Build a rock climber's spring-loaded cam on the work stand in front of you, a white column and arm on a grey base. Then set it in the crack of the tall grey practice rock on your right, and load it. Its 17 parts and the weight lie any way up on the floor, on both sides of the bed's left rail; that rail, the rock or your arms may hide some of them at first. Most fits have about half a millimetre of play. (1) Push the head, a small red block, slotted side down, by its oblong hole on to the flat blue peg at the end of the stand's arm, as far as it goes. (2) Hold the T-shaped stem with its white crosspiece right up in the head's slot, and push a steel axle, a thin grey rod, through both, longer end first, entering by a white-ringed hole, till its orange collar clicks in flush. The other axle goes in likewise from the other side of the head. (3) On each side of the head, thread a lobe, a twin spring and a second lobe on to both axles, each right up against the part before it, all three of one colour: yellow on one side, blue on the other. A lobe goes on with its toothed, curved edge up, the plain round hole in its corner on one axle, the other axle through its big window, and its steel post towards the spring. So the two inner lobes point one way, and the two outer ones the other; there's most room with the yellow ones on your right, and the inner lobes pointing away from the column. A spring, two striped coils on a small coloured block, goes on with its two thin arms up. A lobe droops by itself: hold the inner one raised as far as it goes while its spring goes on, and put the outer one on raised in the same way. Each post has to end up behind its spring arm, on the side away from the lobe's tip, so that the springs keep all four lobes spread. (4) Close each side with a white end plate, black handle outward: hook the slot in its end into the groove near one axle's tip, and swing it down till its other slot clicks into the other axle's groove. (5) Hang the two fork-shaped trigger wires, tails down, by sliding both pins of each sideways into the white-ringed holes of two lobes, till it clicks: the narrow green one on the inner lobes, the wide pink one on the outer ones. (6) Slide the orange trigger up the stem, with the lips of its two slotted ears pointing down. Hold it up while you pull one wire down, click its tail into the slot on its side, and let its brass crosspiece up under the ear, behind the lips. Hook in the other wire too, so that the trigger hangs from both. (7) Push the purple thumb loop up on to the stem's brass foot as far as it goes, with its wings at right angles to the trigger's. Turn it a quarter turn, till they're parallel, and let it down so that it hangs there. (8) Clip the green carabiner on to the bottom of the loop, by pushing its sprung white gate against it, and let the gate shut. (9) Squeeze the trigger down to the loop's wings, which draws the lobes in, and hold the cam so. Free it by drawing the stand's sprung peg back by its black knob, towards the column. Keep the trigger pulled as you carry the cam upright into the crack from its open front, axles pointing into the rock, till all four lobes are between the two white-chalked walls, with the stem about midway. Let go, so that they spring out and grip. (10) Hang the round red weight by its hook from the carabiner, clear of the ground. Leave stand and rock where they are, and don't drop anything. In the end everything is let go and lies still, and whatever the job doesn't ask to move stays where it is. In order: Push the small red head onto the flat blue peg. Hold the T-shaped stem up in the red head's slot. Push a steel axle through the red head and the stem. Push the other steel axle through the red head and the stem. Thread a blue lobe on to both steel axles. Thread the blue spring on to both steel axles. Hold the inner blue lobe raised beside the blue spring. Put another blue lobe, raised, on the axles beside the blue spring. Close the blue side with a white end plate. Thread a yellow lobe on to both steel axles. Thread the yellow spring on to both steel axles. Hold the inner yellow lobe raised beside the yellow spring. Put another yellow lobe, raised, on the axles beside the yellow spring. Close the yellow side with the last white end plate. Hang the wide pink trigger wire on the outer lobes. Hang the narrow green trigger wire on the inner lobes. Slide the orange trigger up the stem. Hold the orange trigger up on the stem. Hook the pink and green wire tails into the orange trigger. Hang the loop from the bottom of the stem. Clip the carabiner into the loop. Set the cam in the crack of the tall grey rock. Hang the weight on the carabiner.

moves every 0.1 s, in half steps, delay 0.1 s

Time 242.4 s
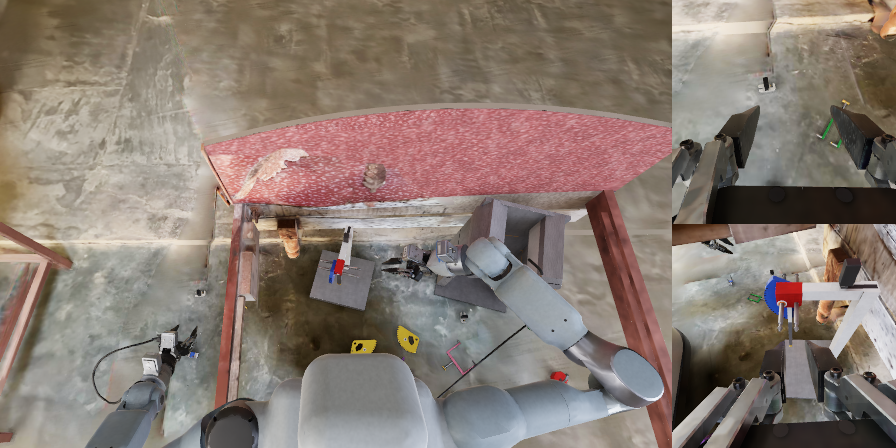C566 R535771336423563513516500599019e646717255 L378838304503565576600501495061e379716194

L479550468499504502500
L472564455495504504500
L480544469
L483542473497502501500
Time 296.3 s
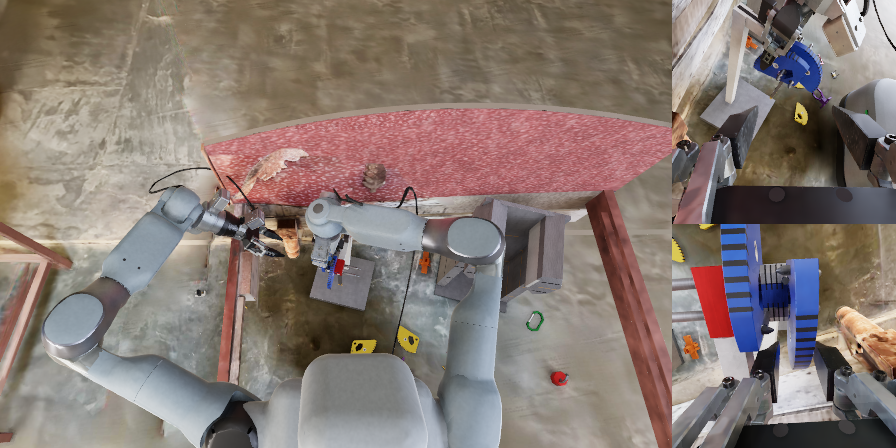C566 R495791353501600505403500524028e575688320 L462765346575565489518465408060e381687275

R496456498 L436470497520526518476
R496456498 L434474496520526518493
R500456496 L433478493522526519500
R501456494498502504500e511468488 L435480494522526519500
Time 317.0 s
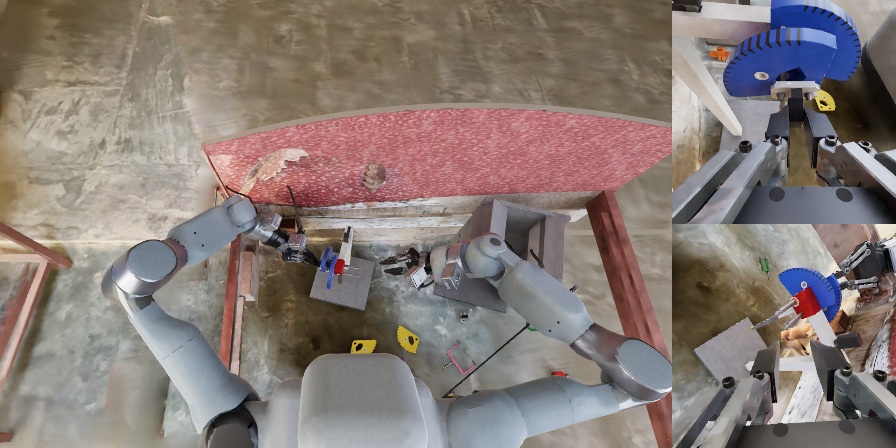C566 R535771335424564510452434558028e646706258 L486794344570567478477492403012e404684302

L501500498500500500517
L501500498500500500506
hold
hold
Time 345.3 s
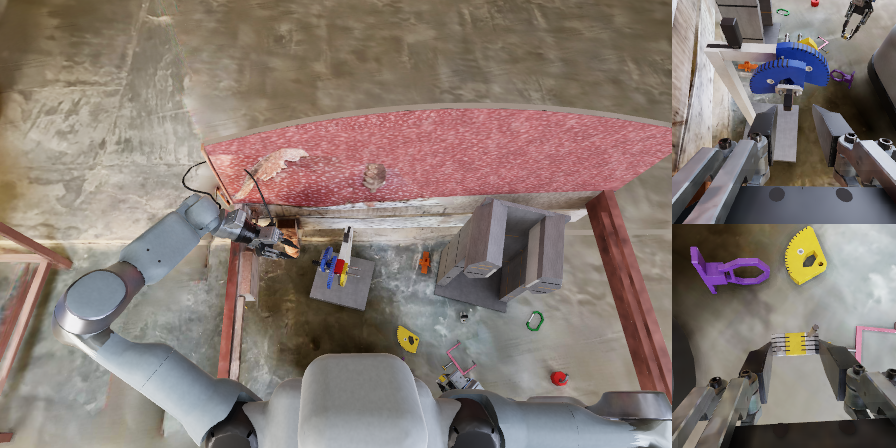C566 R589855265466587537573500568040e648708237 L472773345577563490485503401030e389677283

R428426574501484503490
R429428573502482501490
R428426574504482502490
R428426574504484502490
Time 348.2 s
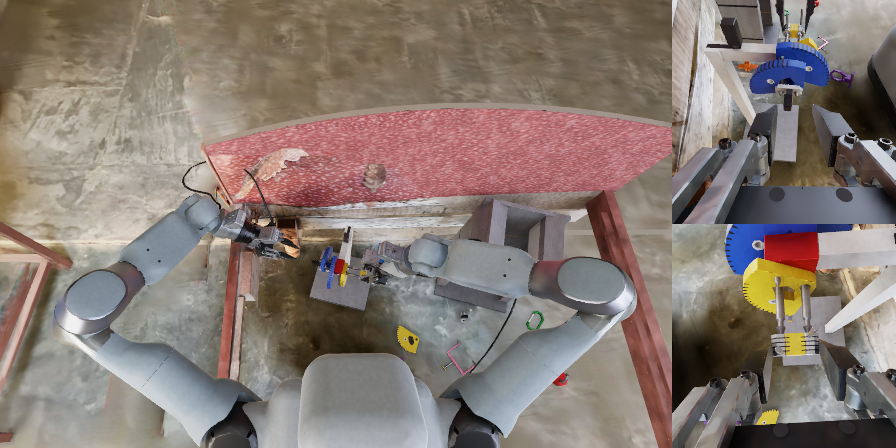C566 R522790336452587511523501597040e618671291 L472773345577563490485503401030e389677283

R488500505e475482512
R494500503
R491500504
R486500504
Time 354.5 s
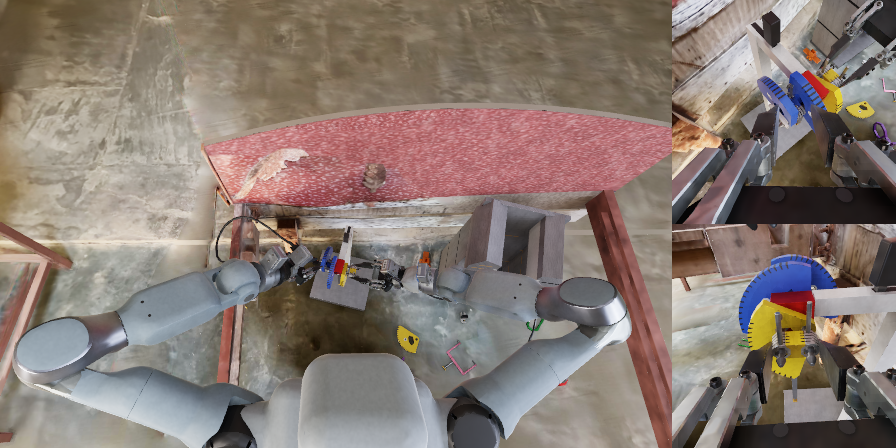C566 R515790338409535523524499597040e632697286 L490772337555573542563497422027e382674267

L560500460494470506500
L557504463493470508500
L547514464493468508500
L541520470495468504500
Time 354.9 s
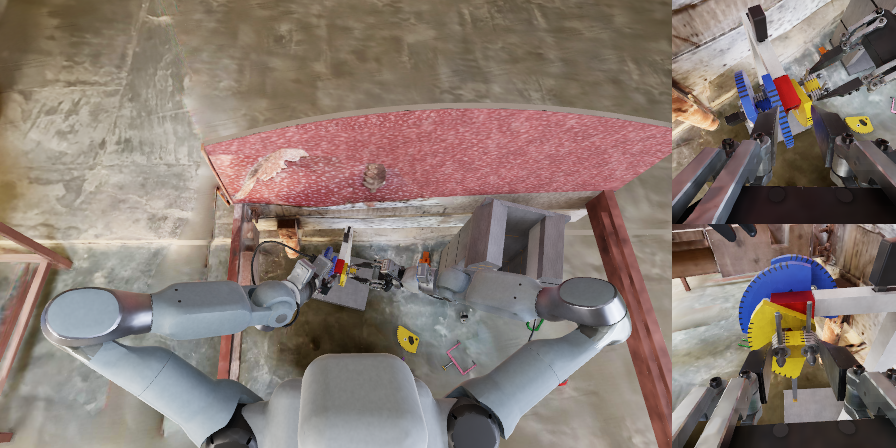C566 R515790338409535523524499597040e632697286 L500773331539577551581498441027e395667282

L527530471495470504500
L516534475495474504500
L511528481495482502500
L505522487496486500500e528526536
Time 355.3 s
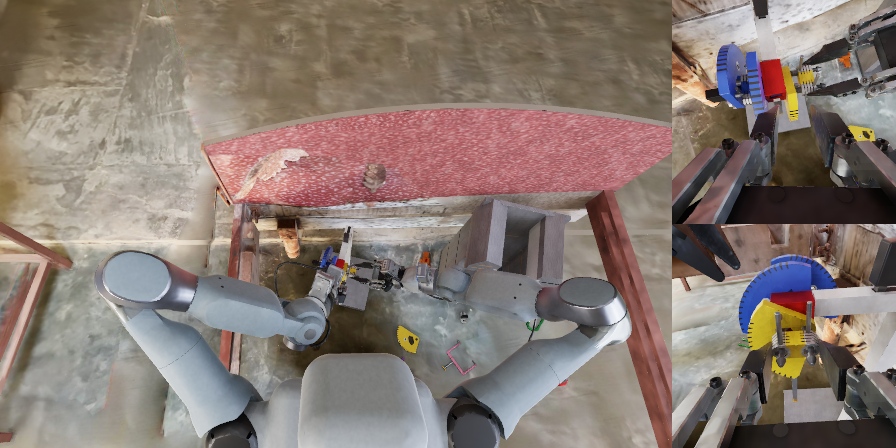C566 R515790338409535523524499597040e632697286 L504778326525580555592499460027e411665297

L498518495497486501500
L500518491497488501500
L501514494500490500500
L500514496500492500500e509528521
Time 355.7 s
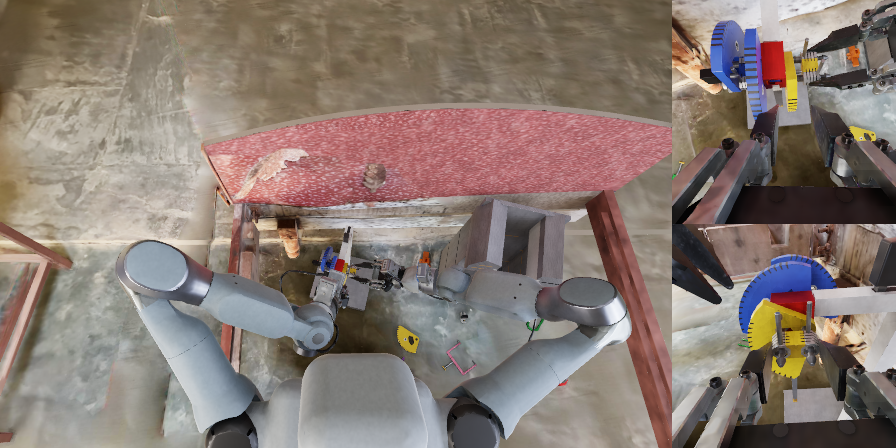C566 R515790338409535523524499597040e632697286 L504782324519581556595499469027e416669303

L498514495497492501500e503534520
L500514496498490499500
L501508498498492499500
L501504498
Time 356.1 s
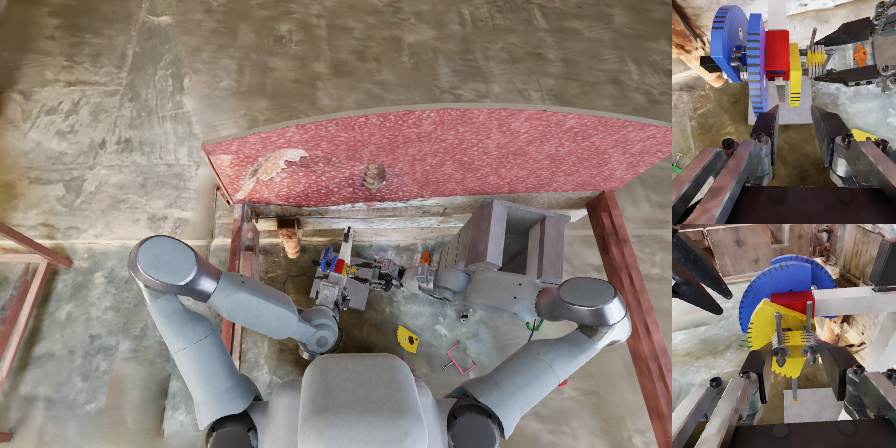C566 R515790338409535523524499597040e632697286 L504785324516581556597499475027e418674307

hold
hold
hold
L502514508502500501500
L504524514504502502500
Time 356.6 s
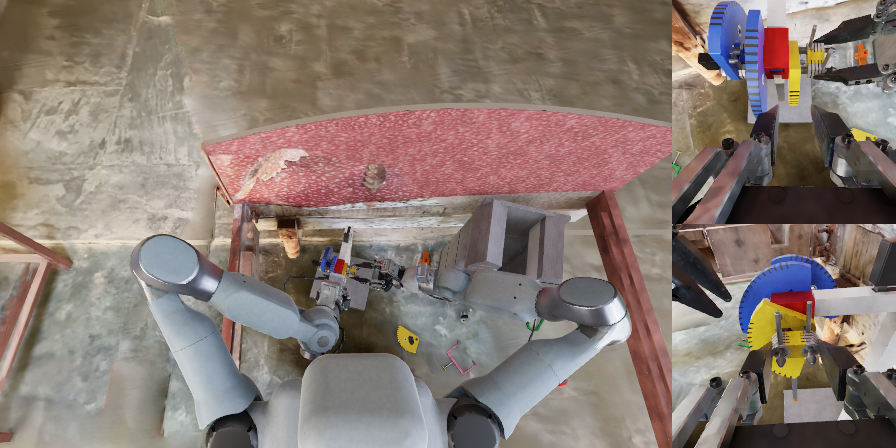C566 R515790338409535523524499597040e632697286 L504785324515581556597499475027e419674307

L502526513
L501522510
L503518511
L501516510
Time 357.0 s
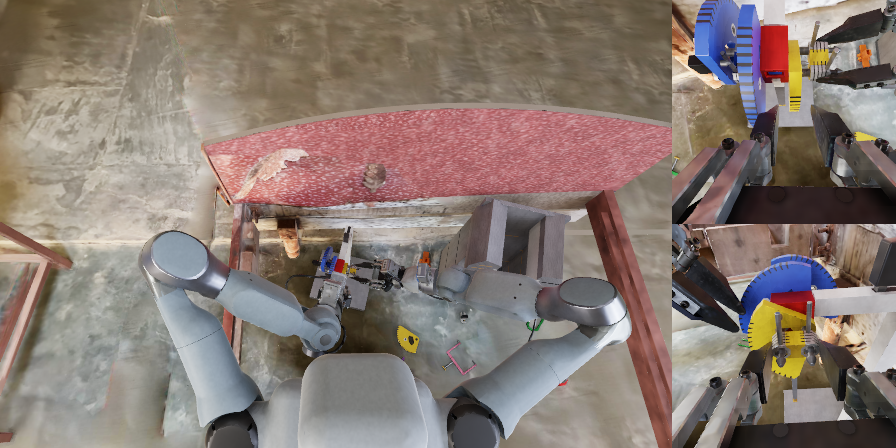C566 R515790338409535523524499597040e632697286 L505789326515581557597500474027e422676310

L501510507
L501510507
L502512508
L502514508
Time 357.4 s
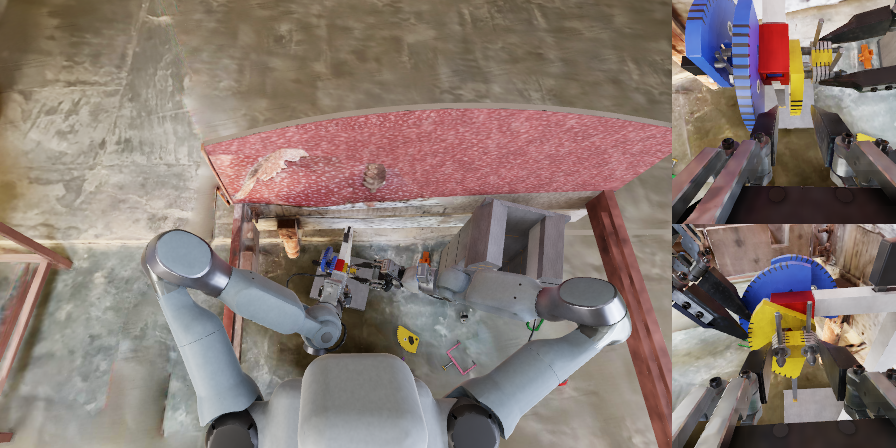C566 R515790338409535523524499597040e632697286 L505791328515581557597500474027e423678310

L502512508
L502506505
hold
Le498510504
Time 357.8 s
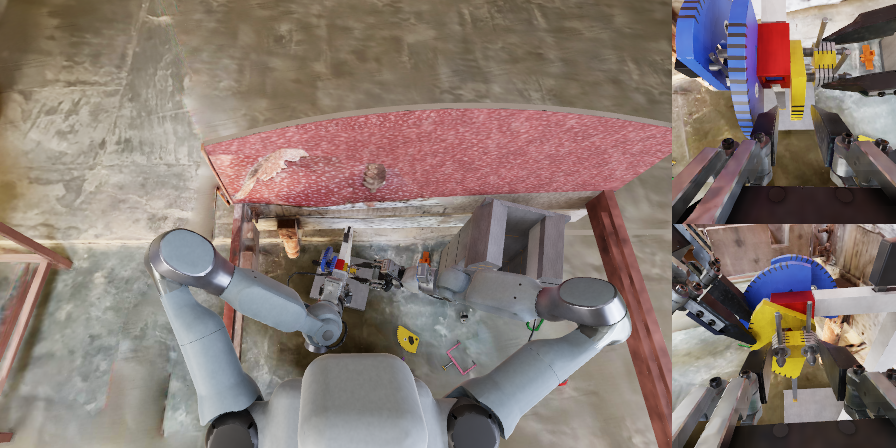C566 R515790338409535523524499597040e632697286 L506793329515581557597500475027e423679311

Le498510504
hold
L500500500503498499495
L500500500503498499495
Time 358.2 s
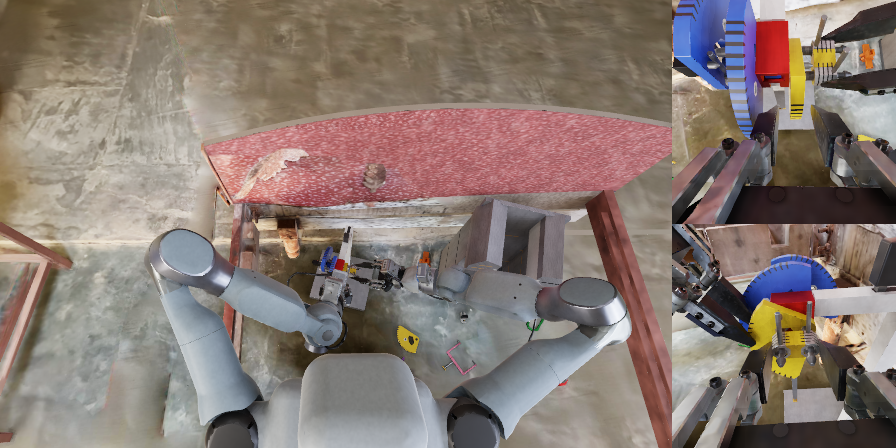C566 R515790338409535523524499597040e632697286 L506793329515581557597500474027e423680311

L502502496502500501490
L499502497500500500490
L499502497500500500490
L499502497500500500492
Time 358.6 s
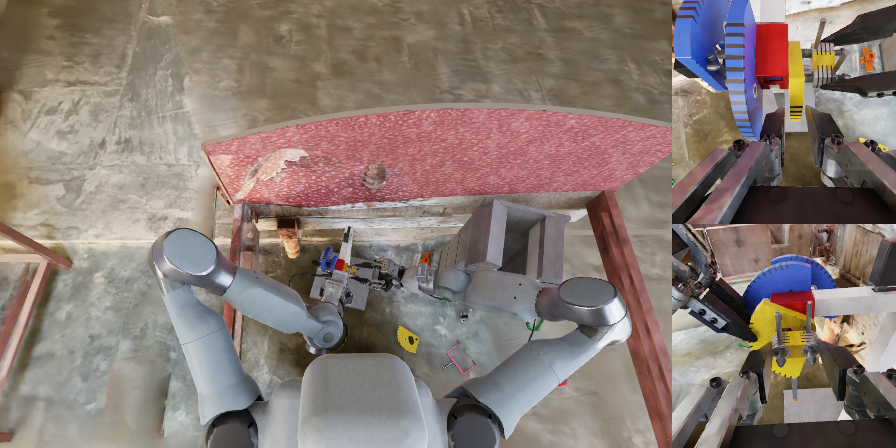C566 R515790338409535523524499597040e632697286 L506793329515580558597500475016e424680312

L499502497500500500493
L499502497500500500494
L499500497500500500495
L499500497499500502495
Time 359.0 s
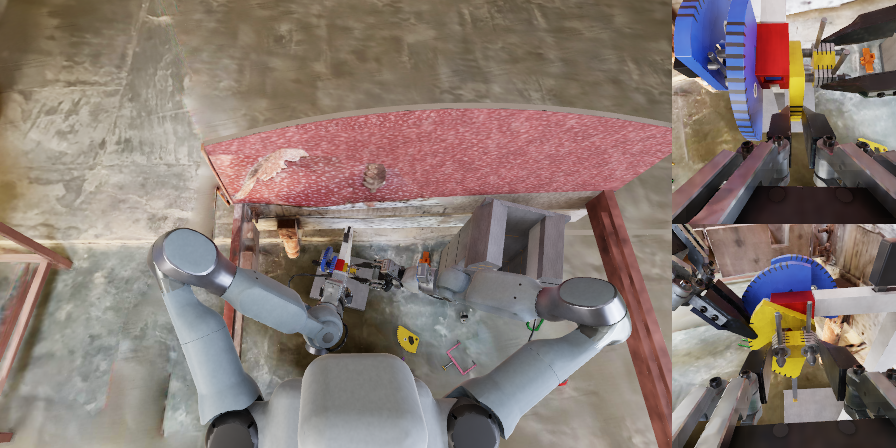C566 R515790338409535523524499597040e632697286 L506793329515580559597500475010e424680312

L498500499499500502495
L498496499500500500505
L498490499
L500486500
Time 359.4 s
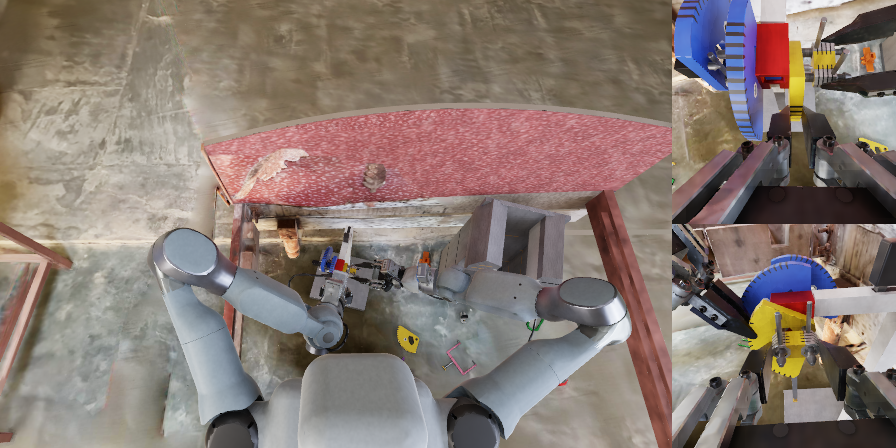C566 R515790338409535523524499597040e632697286 L506793329514580558597500475010e424680312

L500484500
L499482502
L501484503
L500484504
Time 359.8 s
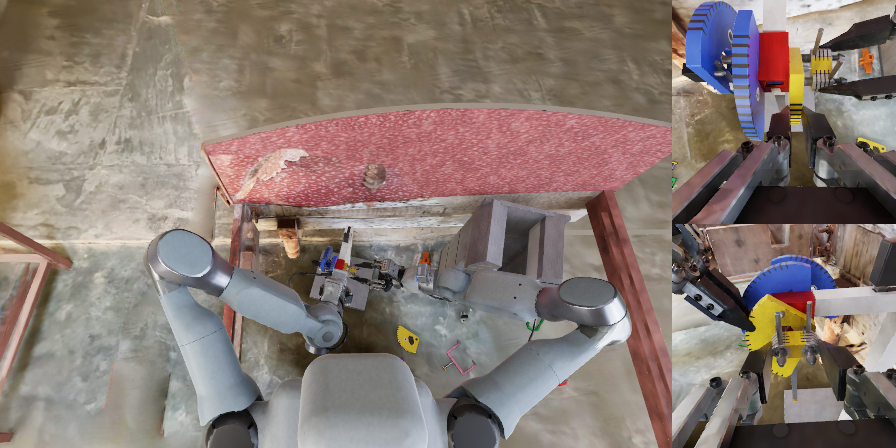C566 R515790338409535523524499597040e632697286 L506790329514580558597500475010e423678311

L500484504
L502482505
L501484507
L501482510
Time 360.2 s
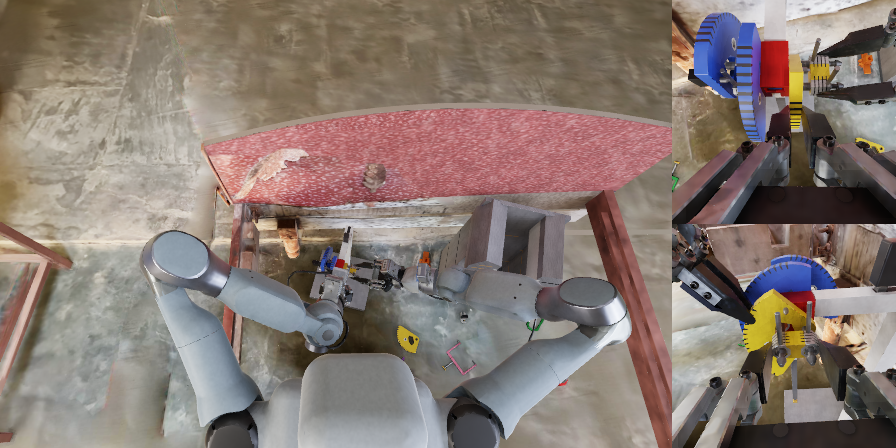C566 R515790338409535523524499597040e632697286 L506788329514580558597501475010e422677310

L501484510
L503482511e482506495
L502482513e481508494
L504484514
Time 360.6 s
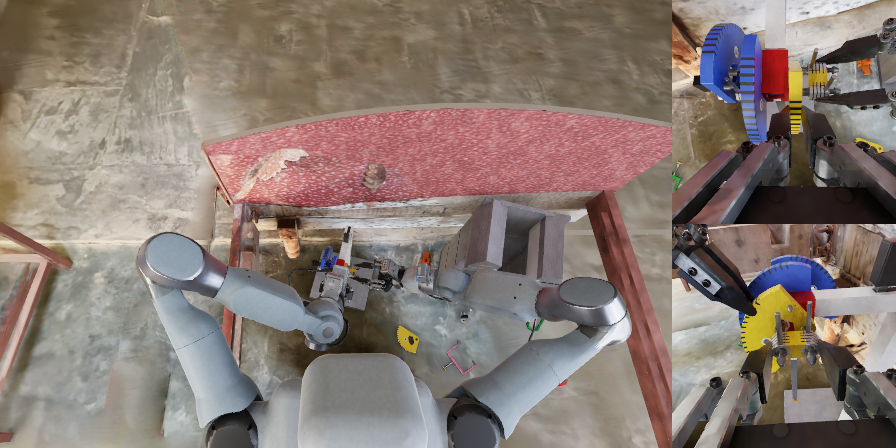C566 R515790338409535523524499597040e632697286 L506786330514580558597501475010e420677309

L503486515
L504484518
L503482520
L505482521e485506494
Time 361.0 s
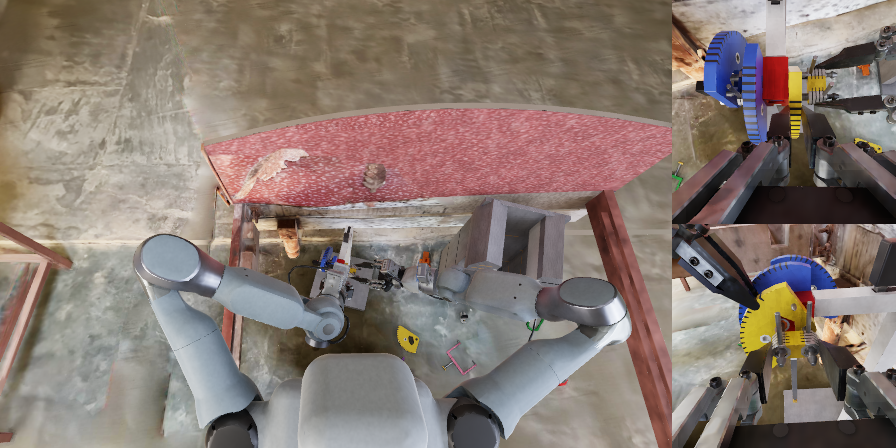C566 R515790338409535523525499597040e632697286 L506785331514581557597501475010e418677308

L505482521e484510496
L505484521
L504484523
L505486523
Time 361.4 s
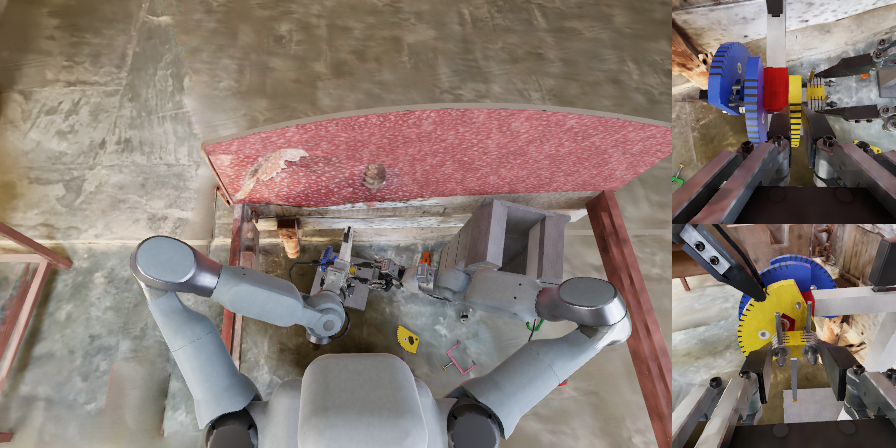C566 R515790338409535523525499597040e632697286 L507783333514581557597501475010e417678308

L504484525
L504486525e488512498
L504486527e487514500
L505488523
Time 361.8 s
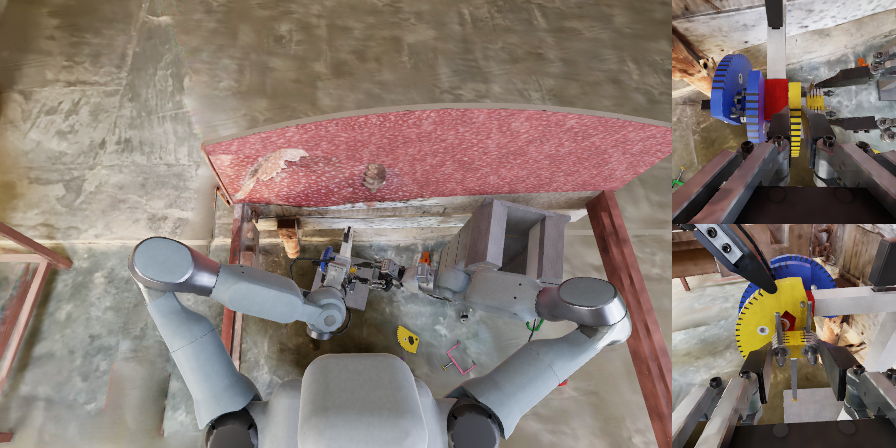C566 R515790338409535523525499597040e632697286 L507781335514581557597501474010e416679307

L502492517
L500494512
L500496509
L500496509
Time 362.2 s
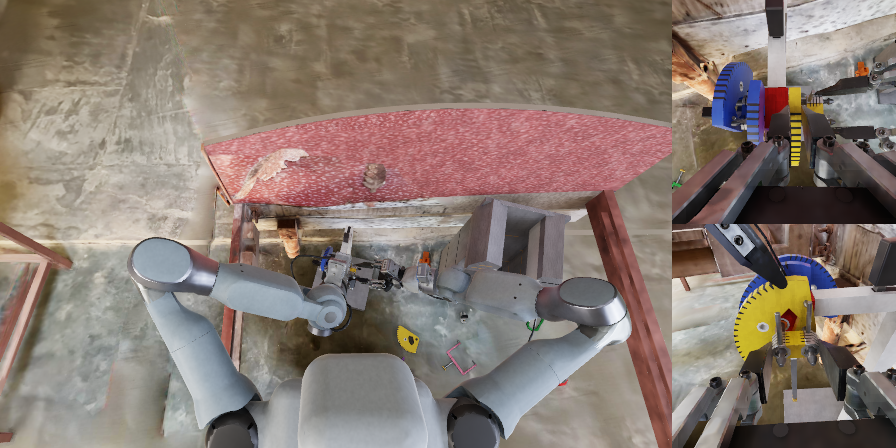C566 R515790338409535523525499597040e632697286 L508780337514580558597501475010e415680307

L501496507
L501496507
L501496507
L501496507
L501496507
L502494513
L503492515
L502494513
L502494513
L503494515e491512500
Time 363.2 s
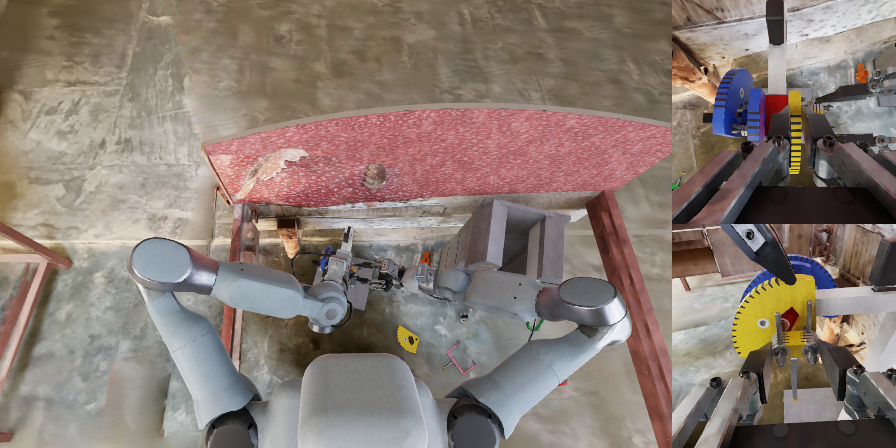C566 R515790338409535523525499597040e632697286 L508780339514580558597501475010e415680307

L501494514e490516501
L504494514
L503496515
L502496513
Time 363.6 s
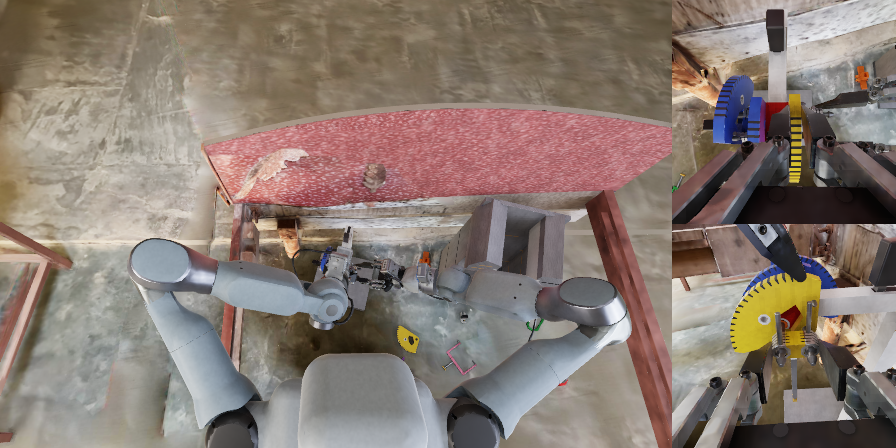C566 R515790338409535523525499597040e632697286 L509779341514580558597501475010e414681308

L501496507
L502498505
L503498504
L501498503
L500496504
L500496504
L501498503
L501498503
R495500502 L501498503
R487500502 L501496503
R489500503 L501496503
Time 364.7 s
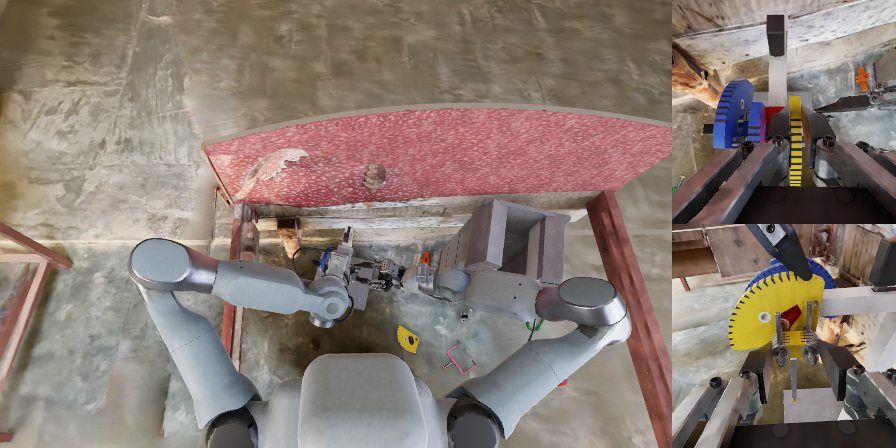C566 R515790338409535523525499597040e632697287 L509779342514580558597501475010e414682308

R487500502 L501498503
R486500504 L501498503
R489500503e502512501 L501498503
R495500502e505512496 L501498503
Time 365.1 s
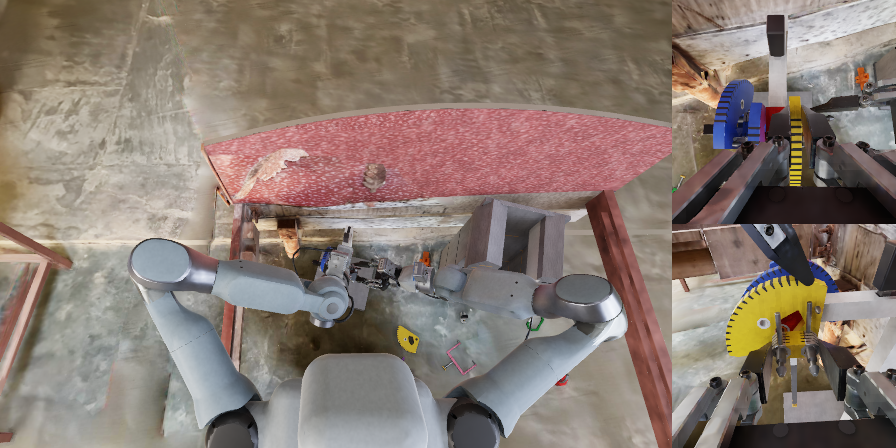C566 R513790339409535523525499597040e631697288 L509779342514580558597501475010e414682308

L501498503
R500500500 L501498503
L501498503
L501498503
hold
L499498502500500500520
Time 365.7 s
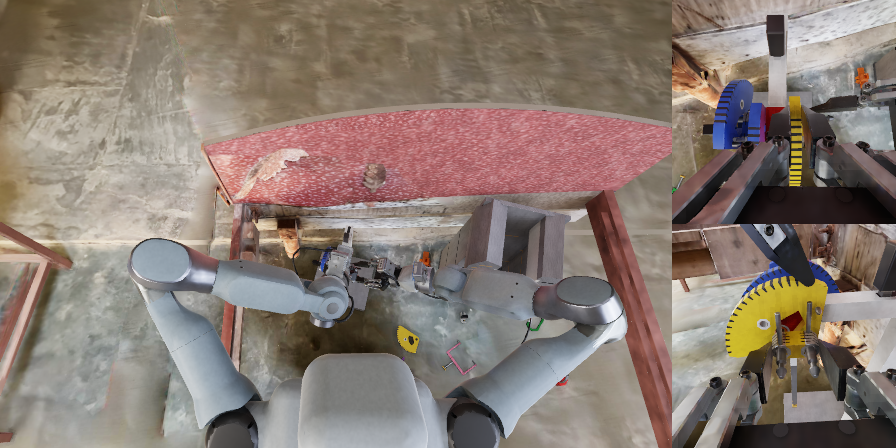C566 R513790339409535523525500597040e632699287 L509779342514580558597501475010e414682308

L500498500500500500520
L500500496500500500516
L500504491497502501505
L499506490
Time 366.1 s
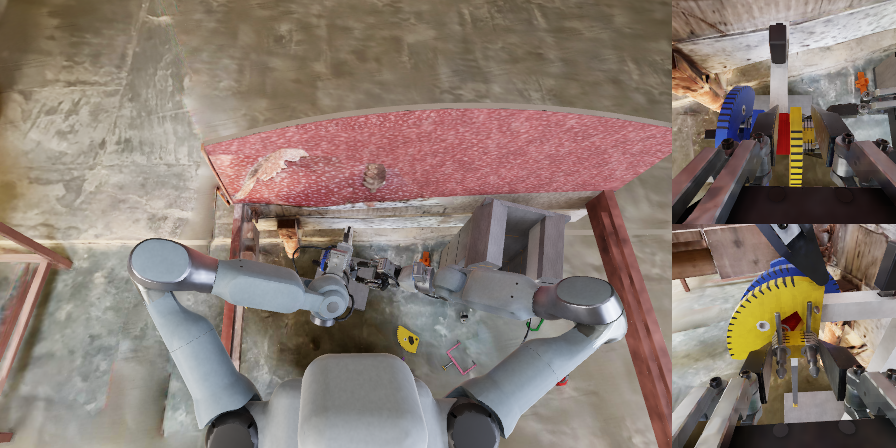C566 R513790339409535523524500597040e632699287 L509778343514579559597500476028e414681308

L499506490
L498504492
L500504491
L500506491
L499506490
L499506490
L499506490
L499506490
L499506490
L499504493
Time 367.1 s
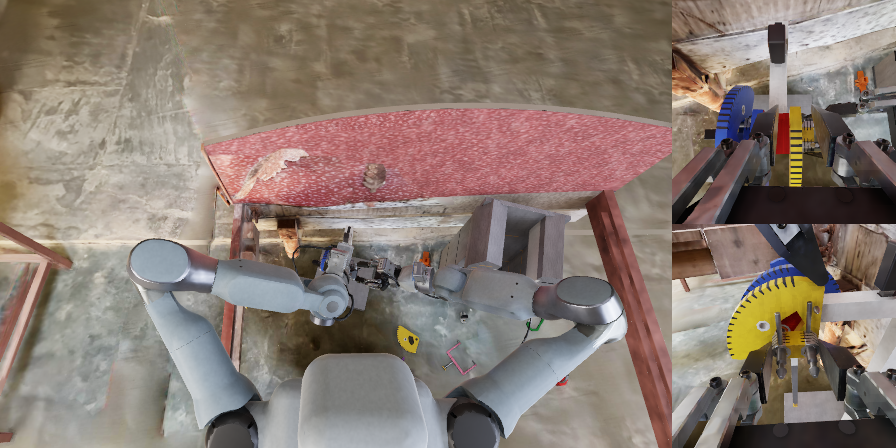C566 R513790339409535523524500597040e632699287 L509778343515580559597500475028e414681307

L500504496
L499502497
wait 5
R500500500500500500526
R500500500500500500526
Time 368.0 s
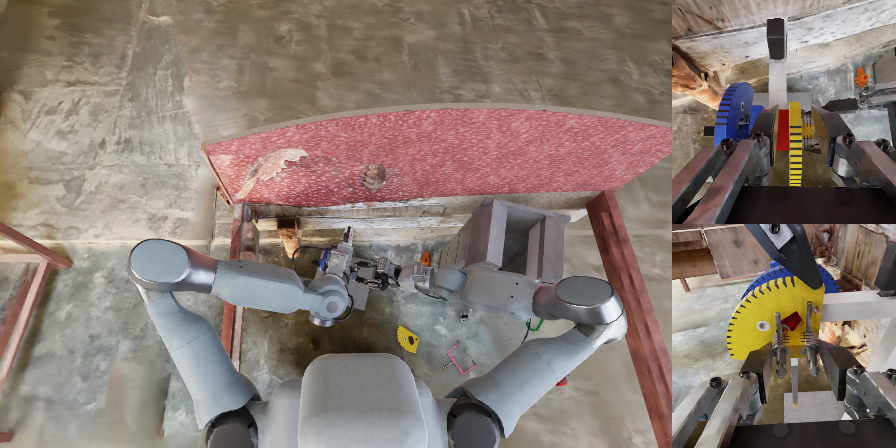C566 R513790339409535523524499597040e632699287 L509779342515580558597500475028e414681307

R500500500500500500523
R500502500500500500508
hold
hold
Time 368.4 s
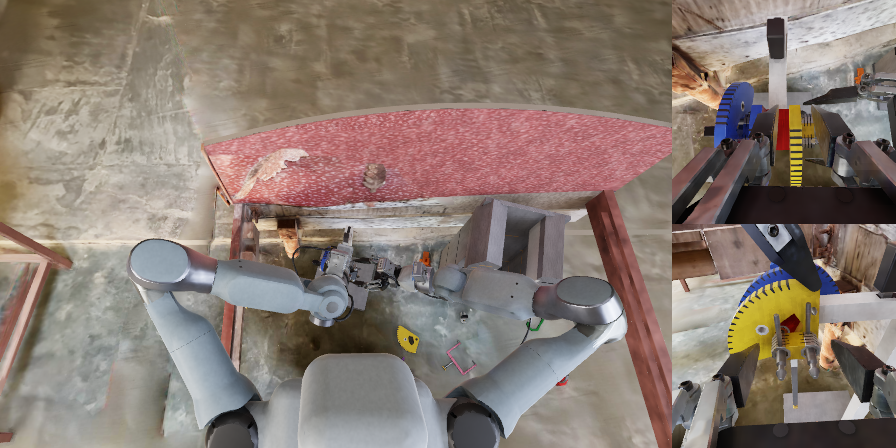C566 R512790339409535523524499597064e632699287 L509779342515580558597500475028e414681307

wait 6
R516494495500500500523 L498490492
R530488491500500500523 L496480482
R537486491498502499517 L493472480
R535486490498500499505 L490470481501504498500
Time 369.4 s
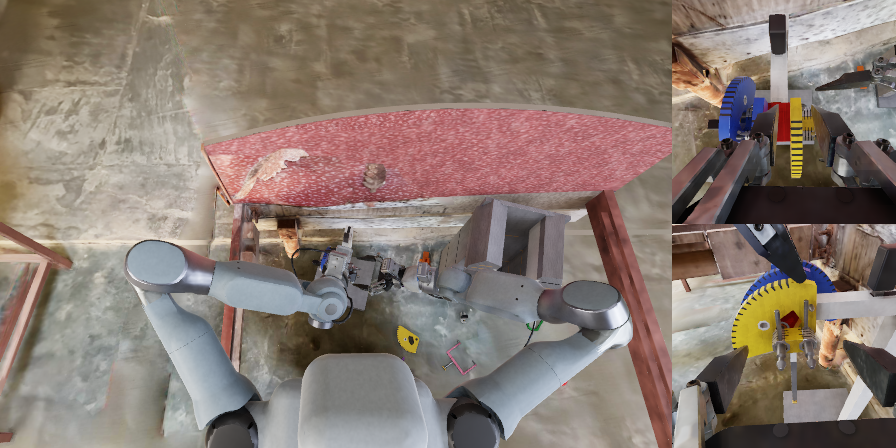C566 R516789338409535523524499597085e634698284 L508777340514581557597501475028e411681306

R537486486498502499500 L477472479497510494500e431510456
R542488486497502496500 L467474477494514490500e404520434
R550498470495506488500 L455476478492516486500
R557504463495508484500 L449478477490520485500
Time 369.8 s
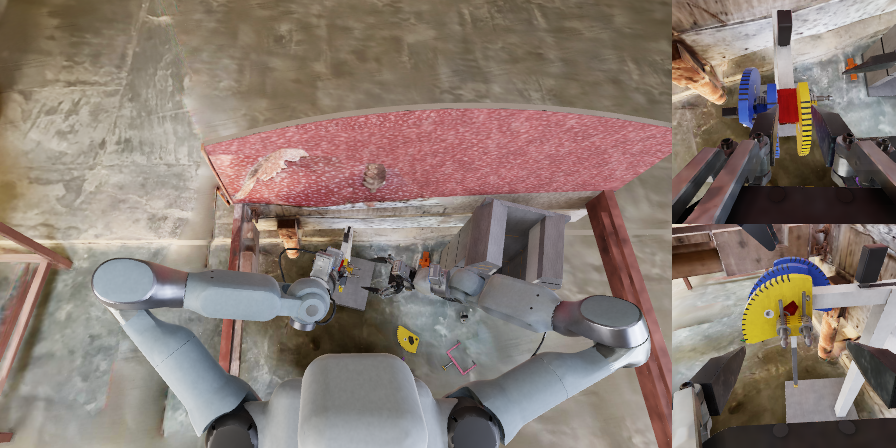C566 R524787335411538524526500597087e639696274 L503772335523582553594495467028e399682296

R538500468494506490500 L459486487493512492500
R532506470495506488500 L465488490495510493500
R543520462493510483500 L466486486494516490500
R550524454492512482500e530544386 L454486489492514489500
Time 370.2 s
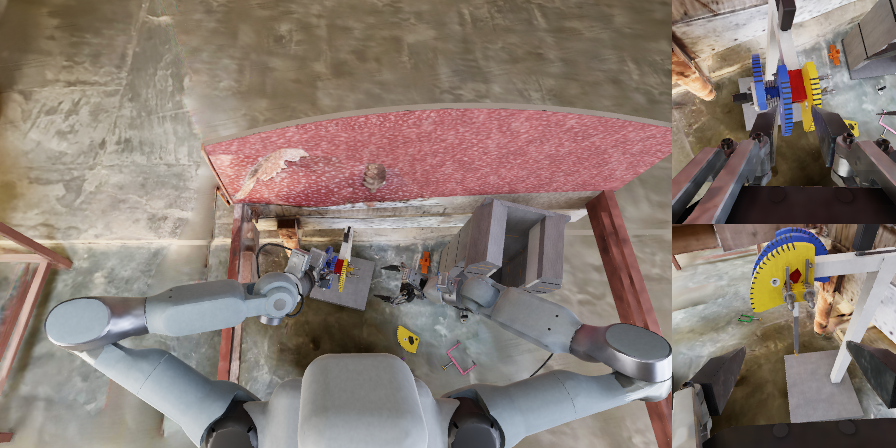C566 R534790329417549526531501595087e645697259 L495769331535583544589486457028e382687278

R544528458491510484500 L456486490491514491500
R541532463492510485500 L456484492492514489500
R541538463494508485500 L457484495492514489500
R521522475497506494500 L470490500495508493500e488496455
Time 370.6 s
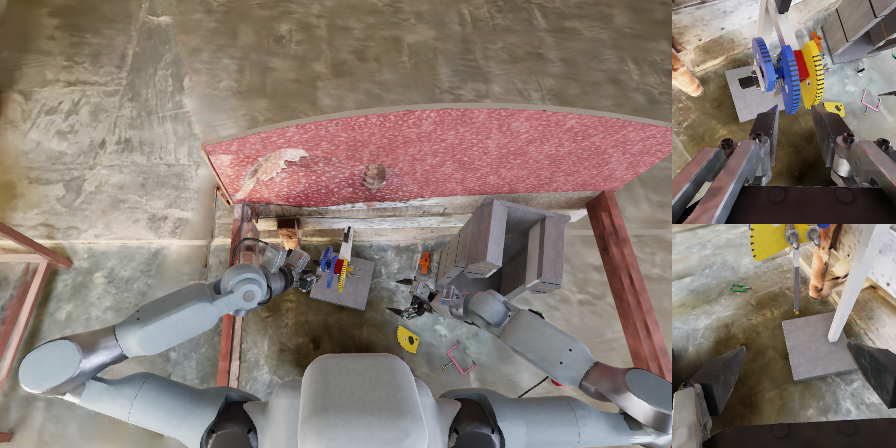C566 R544797320427562529538501593087e648706240 L487767327546582533581476447028e373694261

R519528478497506494500 L485496508
R528544474495506488500 L494498506
R535554469493508487500 L497498505
R520534477495504493500 L498500504
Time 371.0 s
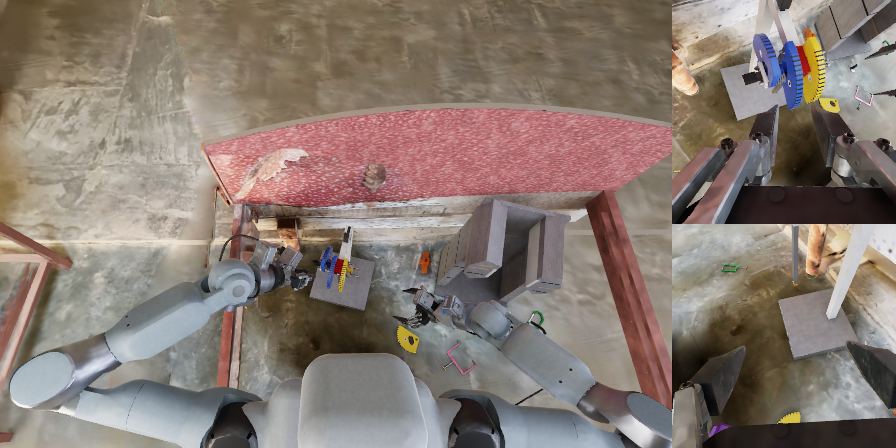C566 R550805316433568530542500591087e648713230 L484766327549582531580473446028e372694256

R519536478495504493500 Le504478502
R526550478496506491500 Le506474501
R531564469494506490500 L497498505
R520544477495504493500 L498498504
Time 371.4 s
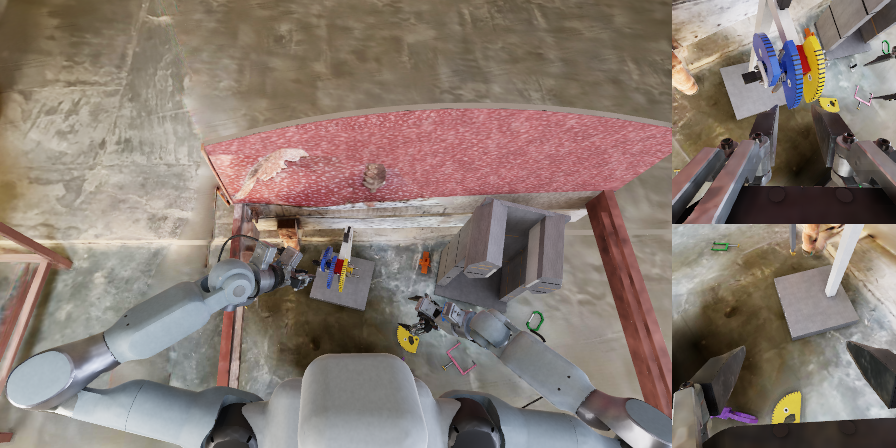C566 R555813312439573531545500589087e648714228 L484766327549582531580473446028e372691256

R519546478495504493500 L500498504
R521556477496504491500 L500498504
R528570470494504490500 Le506474501
R520546477495502493500 L500498504e508468502
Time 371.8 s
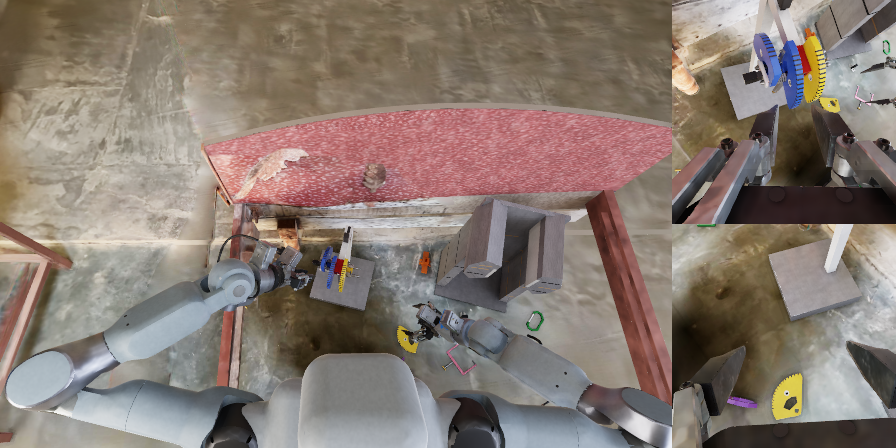C566 R559823308444577532548499588087e648710235 L484766327549582531580473446028e372690256

R522552473493502492500 L495500504
R522560476493506492500 L497500505
R526574469492504489500 L500498504
R515548476495502493500 L500498504e508474502
